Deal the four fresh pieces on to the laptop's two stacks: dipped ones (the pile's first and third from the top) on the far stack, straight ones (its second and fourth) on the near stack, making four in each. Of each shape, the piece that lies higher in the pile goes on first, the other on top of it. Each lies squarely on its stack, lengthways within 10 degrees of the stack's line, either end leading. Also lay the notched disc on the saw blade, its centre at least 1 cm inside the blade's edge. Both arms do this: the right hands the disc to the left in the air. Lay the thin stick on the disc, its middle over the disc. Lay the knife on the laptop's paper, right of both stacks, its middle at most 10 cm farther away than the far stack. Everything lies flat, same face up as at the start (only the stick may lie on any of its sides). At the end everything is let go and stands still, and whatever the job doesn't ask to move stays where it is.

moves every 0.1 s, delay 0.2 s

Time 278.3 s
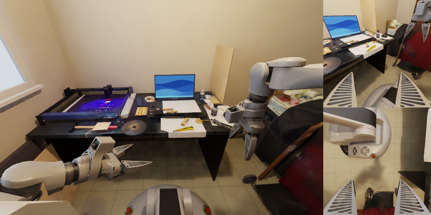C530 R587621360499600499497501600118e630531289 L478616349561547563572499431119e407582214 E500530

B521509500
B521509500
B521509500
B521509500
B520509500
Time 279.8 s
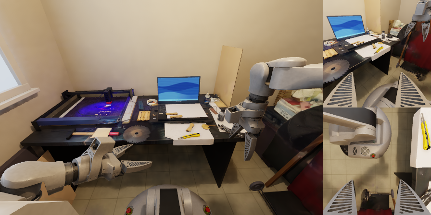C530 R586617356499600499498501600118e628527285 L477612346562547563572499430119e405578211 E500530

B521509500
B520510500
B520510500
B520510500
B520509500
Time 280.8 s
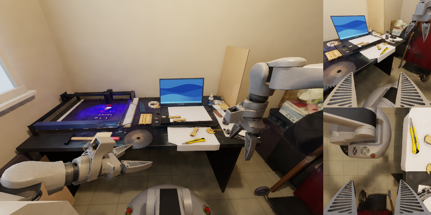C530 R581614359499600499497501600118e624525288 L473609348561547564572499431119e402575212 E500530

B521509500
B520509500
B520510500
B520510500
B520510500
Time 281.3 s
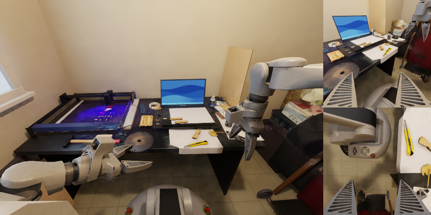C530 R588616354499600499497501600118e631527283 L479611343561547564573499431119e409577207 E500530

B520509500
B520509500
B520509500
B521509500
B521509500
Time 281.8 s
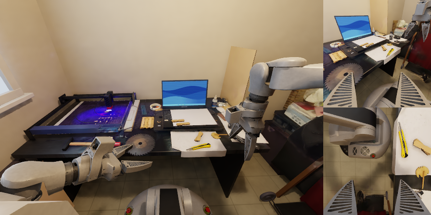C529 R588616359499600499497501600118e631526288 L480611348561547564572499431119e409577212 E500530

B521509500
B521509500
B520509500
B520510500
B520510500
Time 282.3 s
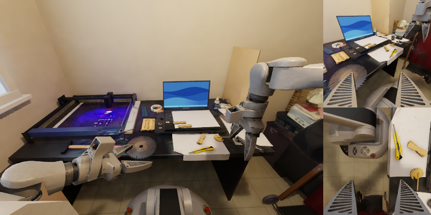C530 R585618358499600499497501600118e628528287 L476612346561547564573499431119e406579210 E500530

B520510500
B520509500
B520509500
B520509500
B520509500
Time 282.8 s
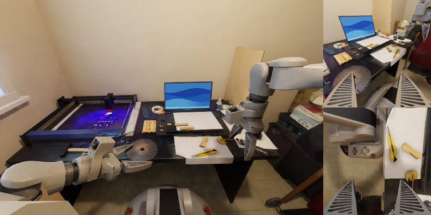C530 R584618357499600499497501600118e627528286 L476613346561547563572499431119e405579211 E500530

B520509500
B521509500
B521509500
B521509500
B520510500
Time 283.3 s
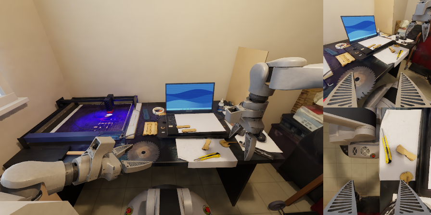C530 R584618357499600499497501600118e627529287 L475613346561547564573499431119e405580210 E500530

B520510500
B520510500
B520509500
B520509500
B520509500
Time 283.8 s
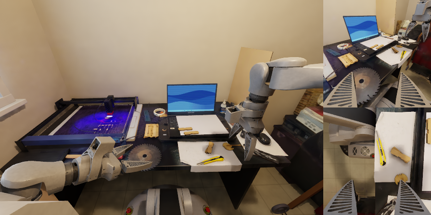C530 R586615357499600499497501600118e629526287 L477610346561547564573499431119e407577210 E500530

B520509500
B521509500
B521509500
B521509500
B520509500
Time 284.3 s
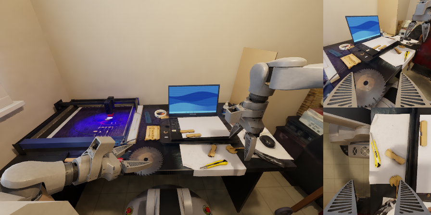C529 R584616353499600499498501600118e626526282 L476611344562547563572499430119e403577209 E500530

B520510500
B520510500
B520510500
B520509500
B516507500
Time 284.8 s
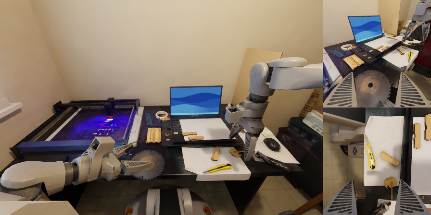C530 R586617357499600499497501600118e629528286 L477612346561547563572499431119e407578211 E500530

B511505500
B507504500
B504503500
hold
hold
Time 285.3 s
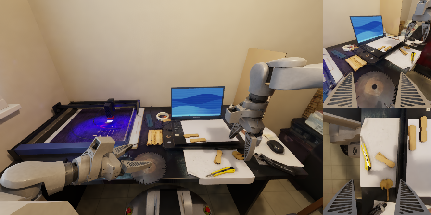C529 R586619356499600499497501600118e629530285 L478614345561547564573499431119e407580209 E500530

hold
R491507494500498500460
R481513489500496500460
R476519483500494500460
R474521481499494500460
R480518484499495499463e497492507
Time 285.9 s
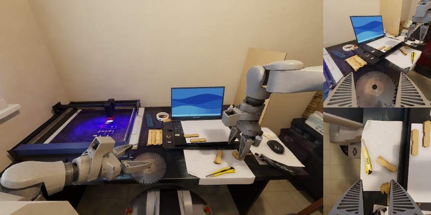C529 R581622354499600500493500600070e629530286 L478614345561547564573499431119e407580209 E500530

R480518485499495499486e496489509
R478508495502495500500
R480511490501495500500
R489510490
R493511492499498500500
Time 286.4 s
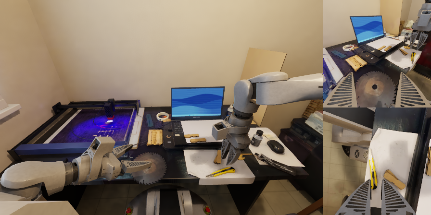C529 R569631346500600500482500598028e627529290 L478614345561547564573499431119e407580209 E500530

R494513494499498500500e497495505
R494514493499498500500e497494506
R495506501501497500500
R496506499
R497506498
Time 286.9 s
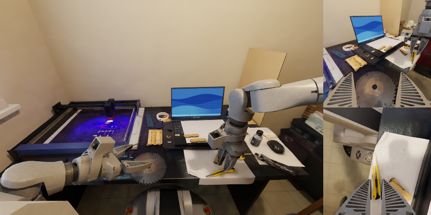C529 R567636343500600499479501598028e626528292 L478614345561547564573499431119e407580209 E500530

R498507498500499500500
R498507497
R498507497500499500500
R498506497
R499504498e498497503
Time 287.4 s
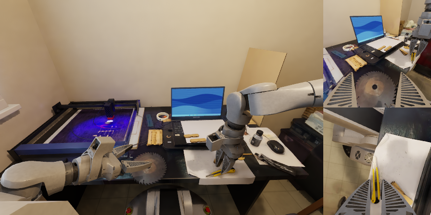C529 R565639343499600499477500597028e625529292 L478614345561547564573499431119e407580209 E500530

R500503498e499496503
hold
hold
hold
hold
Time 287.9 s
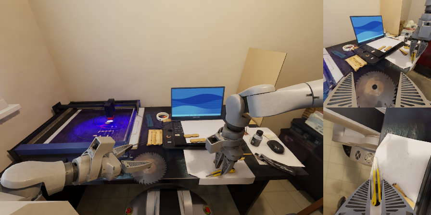C529 R565640342500600500477500597028e625528293 L478614345561547564573499431119e407580209 E500530

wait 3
R500503500
R500506501
R500508499500499499500
R500508498
R501506499
R502506500
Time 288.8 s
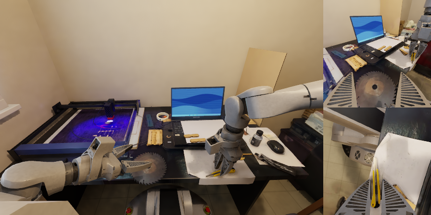C529 R564642343500600500476500597028e625529294 L478614345561547564573499431119e407580209 E500530

R502507500
R501505500
R501502501
hold
hold
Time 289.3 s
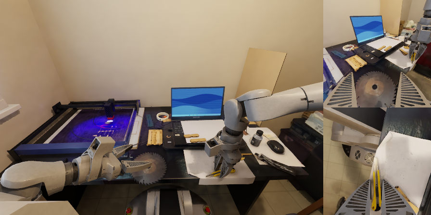C529 R565644342500600499476501597028e624530294 L478614345561547564573499431119e407580209 E500530

R501501501
R501502501
R501502501
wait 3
R501499501500500500481
R501498501500500500481
R501496501500500500490
R500496500500500500492
R500498500500500500492
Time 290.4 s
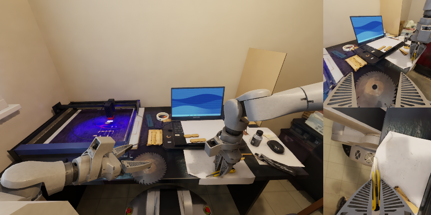C529 R565644342500600499476501597017e624530294 L478614345561547564573500431119e407580209 E500530

R500499500500500500493
R500492500
R500486500
R502473505501499500490
R503462509501498500490
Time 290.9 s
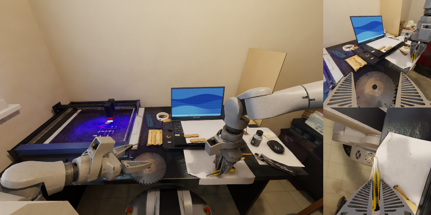C529 R565641342500600499476501597017e624528294 L478614345561547564573500431119e407580209 E500530

R507471523501497500490
R511485534501497500490
R512490539502497500490
R507493524
R507496524501498500490e494490509
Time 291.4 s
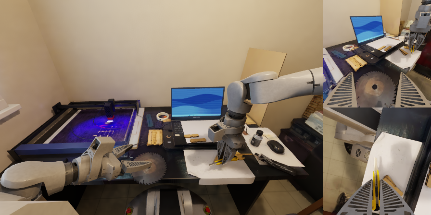C529 R568631350500600498472502596017e624524294 L478614345561547564573500431119e407580209 E500530

R510497532500497500490e490490514
R511496539
R506498522
R505500521500498500490
R508499528500497500490
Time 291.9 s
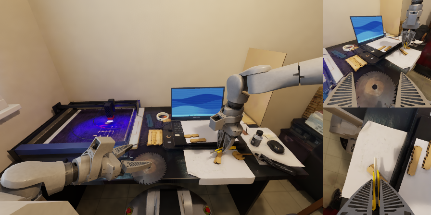C529 R574630366501600499469501595017e620521300 L478614345561547564573500431119e407580209 E500530

R510499534500497500490e486497516
R506500522e489494512
R506499523500498500490
R509498530501497500490
R510500532
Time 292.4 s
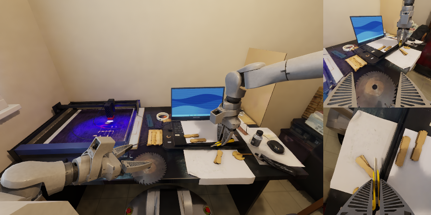C529 R578630379501600499465501594017e615521306 L478614345561547564573500431119e408580209 E500530

R505501521500498501490
R503504516
R504505516499498500490e484503513
R503506516e482502513
R502503516
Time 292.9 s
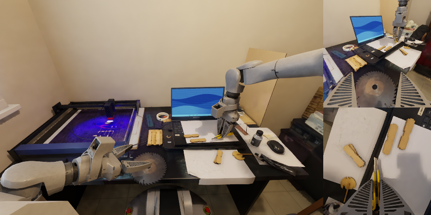C529 R583631390500600499462501593017e608525312 L478614345561547564573500431119e408580209 E500530

R501504511500498500490
R501505506
R499503506
R499502506
R498501503
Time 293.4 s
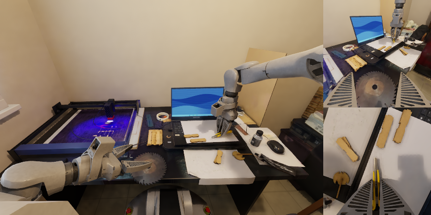C529 R585632396501600500460501592017e602527316 L478614345561547564573500431119e408580209 E500530

R497503500e497495502
R497505499e498494502
R497502503
R498501502
hold
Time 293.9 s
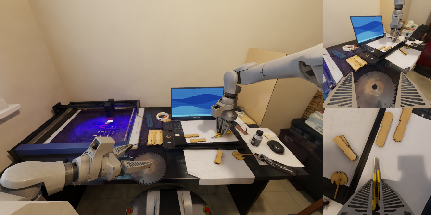C529 R584634397501600499460501592017e600527317 L478614345561547564573500431119e408580209 E500530

R499502499
R499502499
hold
hold
hold
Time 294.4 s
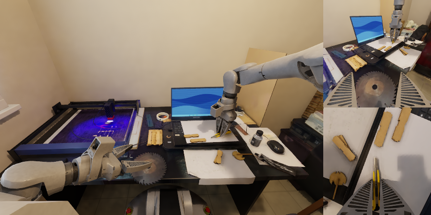C529 R584634397501600499460501592016e600527317 L478614345561547564573500431119e408580209 E500530

hold
R499500500500500500518
R499499500500500500518
R500490500500500500514
R500481500
R497481489501492500500
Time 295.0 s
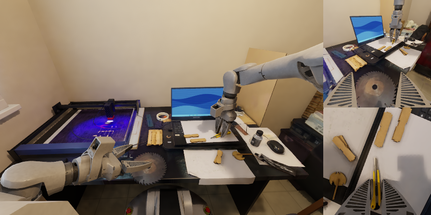C529 R584634397501600499460501592032e601526316 L478614345561547564573500431119e408580209 E500530

R493486476501484500500
R491490470500481500500
R490493469500481501500e517473485
R495496482501489500500e509480491
R493493484502488500500
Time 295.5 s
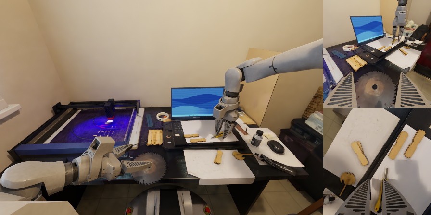C529 R580630384500600498439502579032e608517312 L478614345561547564573500431119e408580209 E500530

R492496474501483500500
R494497481500488500500
R494502486501490500500
R496507483501488500500
R495507481500487500500
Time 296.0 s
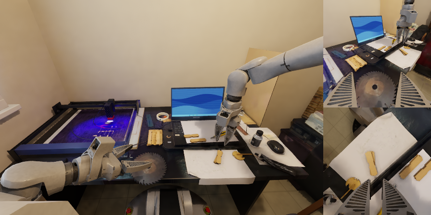C529 R577629375500600500424500564032e613511307 L478614345561547564573500431119e408580209 E500530

R498503491500493500500
R500506498500495500500
R501510500501494499500
R501512499500493499500
R501510498500494500500
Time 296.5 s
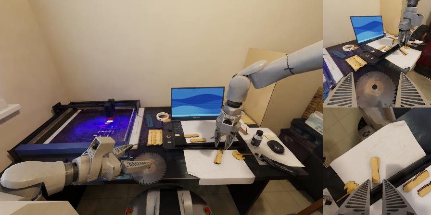C529 R575633370500600500415500553032e614511306 L478614345561547564573500431119e408580209 E500530

R501508499500496500500
R501507499500497499500
R502507500500496499500
R501506500500496500500
R501506500501496500500
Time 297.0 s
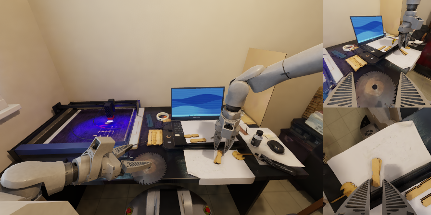C529 R575637369500600499411500546032e613513307 L478614345561547564573500431119e408580209 E500530

R501503501
hold
hold
hold
hold
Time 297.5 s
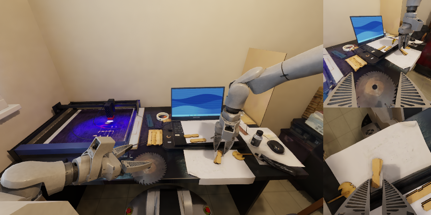C529 R575639369500600500410500543032e613513307 L478614345561547564573500431119e408580209 E500530

hold
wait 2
R500503500
R500505500
R500506500
R501506501500501499500
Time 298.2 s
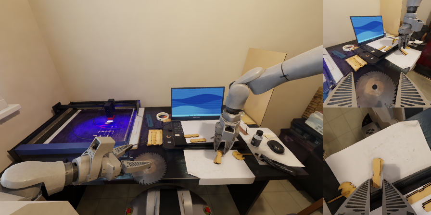C529 R575640369500600500410500543032e613514307 L478614345561547564573500431119e408580209 E500530

R501506502
R500504502
R500501502
hold
hold
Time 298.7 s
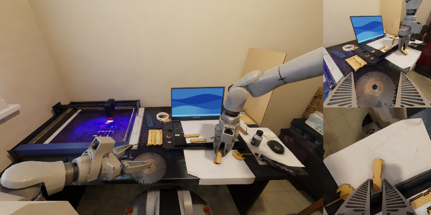C529 R575642369501600499410501543032e613515308 L478614345561547564573500431119e408580209 E500530

hold
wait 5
R499500500500500500480
R499500500500500500480
R499500500500500500491
R499500499500500500494
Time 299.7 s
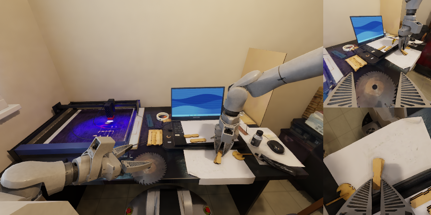C529 R576642369501600500410501544019e612515308 L478614345561547564573500431119e408580209 E500530

R499500499499500500494
R500500500499500500494
R500494499500500500504
R500487499
R501478502500508500500
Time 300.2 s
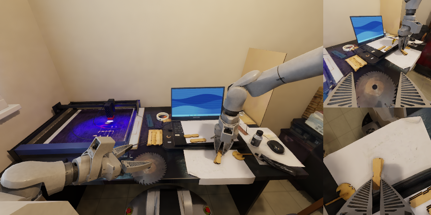C529 R575641369501600499410501543019e612514308 L478614345561547564573500431119e408580209 E500530

R500473502500515500500
R496474509501517500500
R491478514501517500500
R485486520500518500500
R483494522500518499500
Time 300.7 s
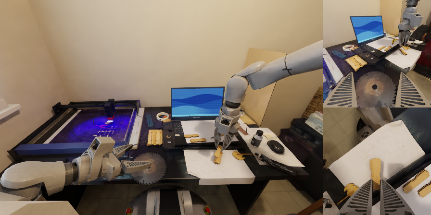C529 R572630371500600499422500563019e612511307 L478614345561547564573500431119e408580209 E500530

R483500521500517499500
R482502520500517499500
R482502520500517499500
R482502520500517499500
R482502520500518500500
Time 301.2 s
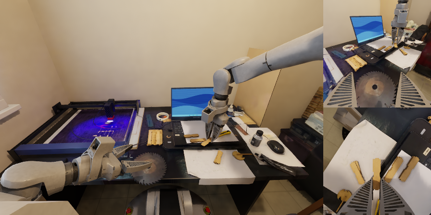C529 R562628382500600500446500584019e603512314 L478614345561547564573500431119e408580209 E500530

R481502520499518500500
R482503519499517499500
R484503517500514499500
R488503511500510500500
R490505508499509500500
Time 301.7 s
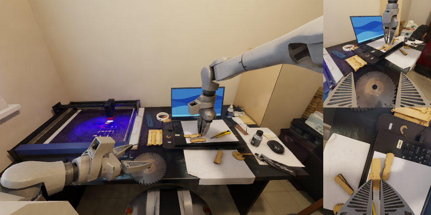C529 R554628392500600500472500596019e593516321 L478614345561547564573500431119e408580209 E500530

R492507507499509500500
R493508506500508500500
R494506504500506500500
R494504504500505500500
R495504504500504500500
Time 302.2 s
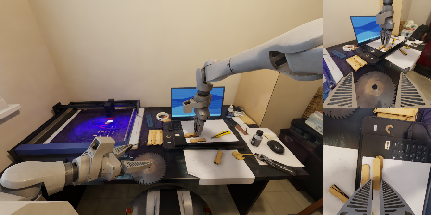C529 R549631396500600499488501599019e585521324 L478614345561547564573500431119e408580209 E500530

R497505502e493499502
R499506500e495498501
R501504502
R501503502
R501502501
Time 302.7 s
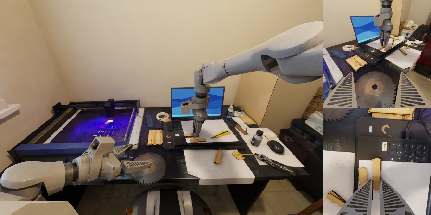C529 R548633397500600499492501600019e583522324 L478614345561547564573500431119e408580209 E500530

R501502500
R501501499
R501501499
R502501500
hold
hold
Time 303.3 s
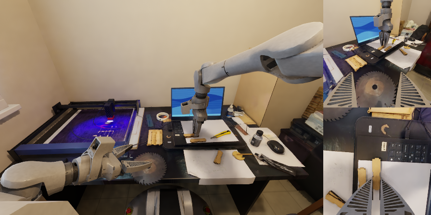C529 R548633397500600499492500600019e582522325 L478614345561547564573500431119e408580209 E500530

hold
hold
R500500500500500500515
R500500500500500500515
R500494500500500500511
R500487500
